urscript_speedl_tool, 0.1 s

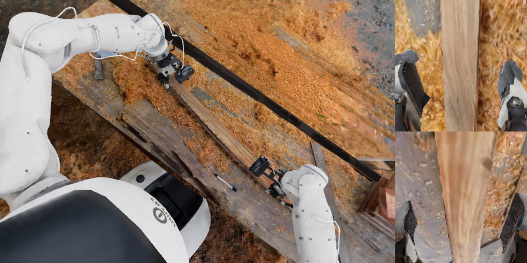R 296 860 -33, 1 100 -1, 68 0 73, 89. L -84 859 369, 34 87 -36, -74 1 -67, 74. Camera 959, 0 98 19, 100 0 0

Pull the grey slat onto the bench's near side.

speedl(in_tool([0.014, 0.018, -0.041, -0.03, 0.04, 0.01]), a=5) # right
rq_move(63) # right
speedl(in_tool([0.016, -0.016, -0.036, 0.05, 0.02, 0.01]), a=5) # left
rq_move(96) # left
